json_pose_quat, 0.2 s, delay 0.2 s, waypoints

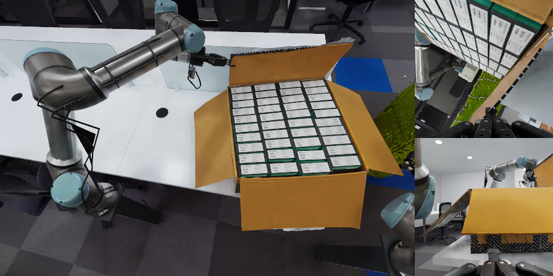R 342 -624 83, -22 98 0, 98 22 0, 0. L 565 93 357, 8 -97 -25, 85 19 -48, 0. Camera -62 20 879, 46 18 -87, 19 -98 -10
{"right": {"position": [0.342, -0.624, 0.083], "rotation": [0.553, -0.442, -0.551, -0.441], "gripper": 0.000}, "left": {"position": [0.565, 0.093, 0.357], "rotation": [0.327, 0.368, 0.699, -0.519], "gripper": 0.000}}

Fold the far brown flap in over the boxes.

{"right": {"position": [0.341, -0.624, 0.083], "rotation": [0.552, -0.441, -0.550, -0.445]}, "left": {"position": [0.536, 0.084, 0.342], "rotation": [0.294, 0.395, 0.732, -0.470]}}
